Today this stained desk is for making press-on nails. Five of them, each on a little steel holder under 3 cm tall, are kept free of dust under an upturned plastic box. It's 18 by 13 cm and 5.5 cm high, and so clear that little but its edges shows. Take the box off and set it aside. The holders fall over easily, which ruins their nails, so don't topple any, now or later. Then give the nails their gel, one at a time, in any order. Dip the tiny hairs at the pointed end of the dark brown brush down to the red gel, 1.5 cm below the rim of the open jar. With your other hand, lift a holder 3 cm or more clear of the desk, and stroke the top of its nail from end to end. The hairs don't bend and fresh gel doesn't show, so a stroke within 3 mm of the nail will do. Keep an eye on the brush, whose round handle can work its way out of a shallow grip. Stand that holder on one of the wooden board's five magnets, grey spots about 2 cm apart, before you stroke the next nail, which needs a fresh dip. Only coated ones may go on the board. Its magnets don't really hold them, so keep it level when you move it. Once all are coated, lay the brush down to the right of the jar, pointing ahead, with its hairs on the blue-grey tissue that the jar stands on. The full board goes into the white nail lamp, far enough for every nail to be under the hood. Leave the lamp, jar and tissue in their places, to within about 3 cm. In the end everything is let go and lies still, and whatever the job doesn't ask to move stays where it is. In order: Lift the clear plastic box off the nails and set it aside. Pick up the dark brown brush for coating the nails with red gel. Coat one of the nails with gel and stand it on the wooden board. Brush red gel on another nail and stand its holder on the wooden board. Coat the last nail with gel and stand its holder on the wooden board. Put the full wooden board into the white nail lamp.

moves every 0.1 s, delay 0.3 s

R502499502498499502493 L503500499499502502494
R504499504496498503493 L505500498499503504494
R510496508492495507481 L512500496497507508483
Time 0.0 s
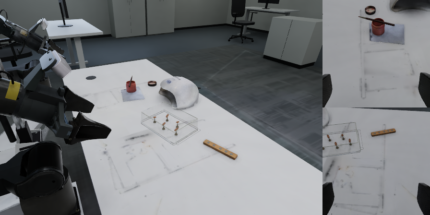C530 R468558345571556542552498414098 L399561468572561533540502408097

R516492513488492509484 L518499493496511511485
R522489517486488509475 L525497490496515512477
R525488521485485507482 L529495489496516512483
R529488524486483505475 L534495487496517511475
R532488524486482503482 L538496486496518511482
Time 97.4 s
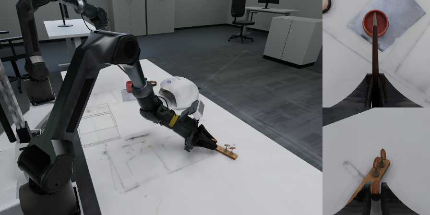C530 R543608382586545475473498404010 L444582505526596485455498411006

R509502507
R509502506
R509501506
R508501506
R507500507
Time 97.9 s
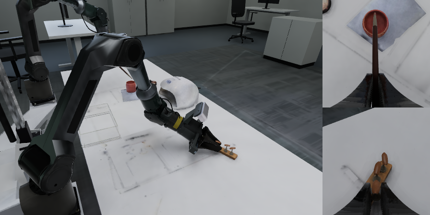C530 R547609382586545475473498404010 L444582505526596485455498411006

R505500508
R504499508
R503499507
R503499507
R503498507
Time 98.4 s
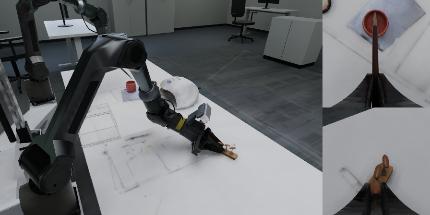C530 R548610381586545475473498404010 L444582505526596485455498411006

R502499506
R501499504
R500499502
hold
hold
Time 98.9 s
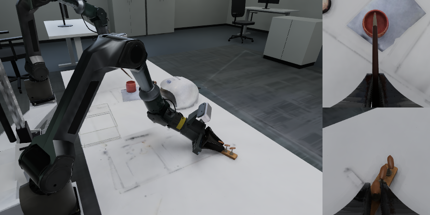C530 R549610383586546476474499403010 L444582505526596485455498411006

R500500501
R500501501
R500501501500500500508
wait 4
R499501500500500500514
hold
R498500500
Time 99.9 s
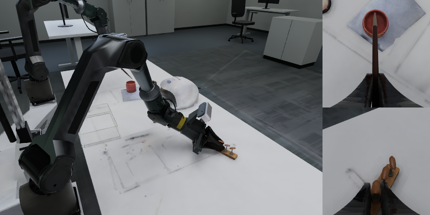C530 R549610383586546477474500403010 L444582505526596485455498411006

R497499500500500500495
R495498500500500500495
R492496500
R485490502
R479483503
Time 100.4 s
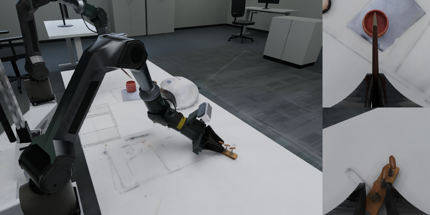C530 R549610383586546477474500403020 L444582505526596485455498411006

R480480502
R483480500
R487485499498499499500
R488491499498496499500
R485494502498490499500
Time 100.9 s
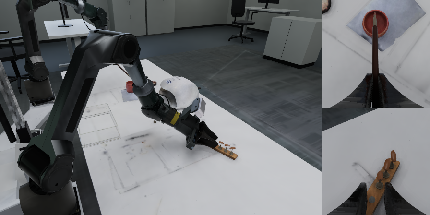C530 R544606386586547479475501403019 L444582505526596485455498411006

R481495507499484499500
R478495512500479499504
R476496516500476500500
R475496517501475500500
R474496517501475500500
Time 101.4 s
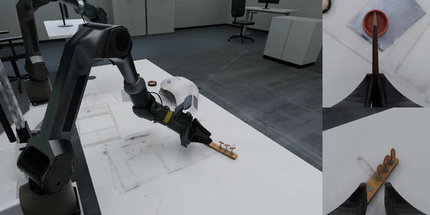C530 R538604386588546488487499401020 L444582505526596485455498411006

R474496517501476500500
R473496516501476499500
R473496516501476499500
R473496515501475499500
R475493515501476498500
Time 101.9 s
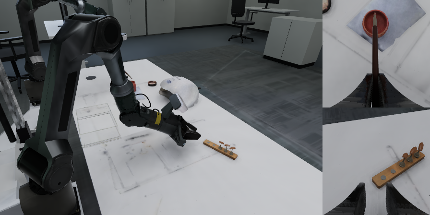C530 R528603392587546518521499402022 L444582505526596485455498411006

R477492514501476498500
R477492513501477498500
R476493512502477498500
R475493512502477498500
R475493513502476498500
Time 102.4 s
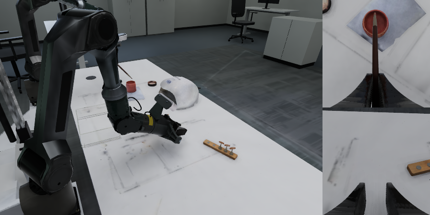C530 R517604399574548547554499416022 L444582505526596485455498411006

R475493513502476498500
R474494513502476499500
R474494513502476499500 L500503499
R473494512502476499500 L500506499
R474494512502478499500 L500512500
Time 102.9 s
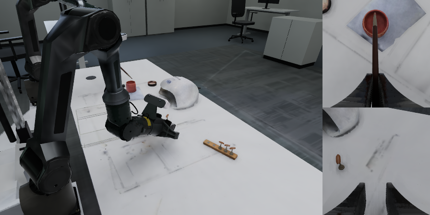C530 R507604405554548569579499439022 L444582505526596485455498411006

R478494512502480499500 L499517499
R485494510502486499500 L499517499
R489496508502490499500 L499515498
R491498507502493499500 L499513498
R493499507501494499500 L499512498
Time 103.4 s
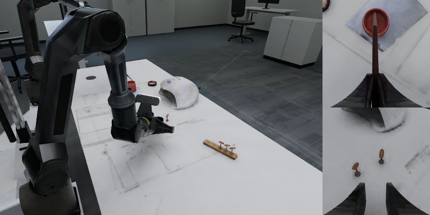C530 R497603410529547583594500467022 L444584505526596485455498411006

R496498505502496499500 L499509498
R497499505 L499507498
R496500506502498500500 L499507498
R496500507 L499508497
R496499507 L499508497
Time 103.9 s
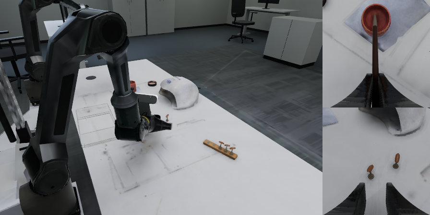C530 R493604412521547586597500476022 L444588505526595485455498411006

R496498507502499500500 L499507497
R499497505 L499505497
R501497503 L499504497
R501497502 L499504497
R501497502 L499504497
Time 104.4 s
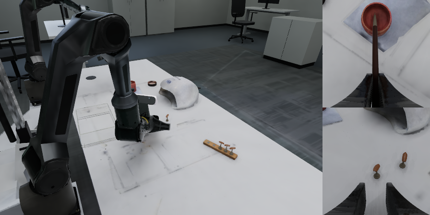C530 R492605413519547586598501478022 L444589505526595485456498410006

R501497502 L499503498
R501497502 L500502499
R500498502
hold
hold
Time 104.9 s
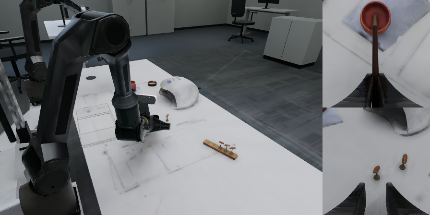C530 R492605414519547586598501478022 L444590505526595485456498410006

hold
hold
R501503502 L500499500
R502506505 L499497500
R503511511 L500493499
R504514514 L500489500
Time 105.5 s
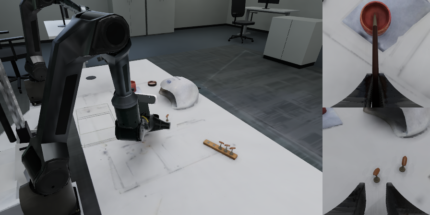C530 R492604414520546587597501478022 L444590505526595485456498410006

R503511511 L500489500
R503509510 L500485500
R503508510 L501482501
R503507509 L501482502
R503505508 L501482502
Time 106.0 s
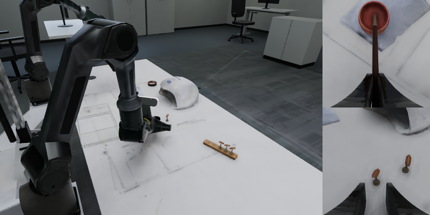C530 R493609418519546587597502477022 L443590504525596484456497410006

R502504507 L501482502
R502504507 L501482502
R502505507 L501482502
R502505507 L501484501
R501505505 L501486501
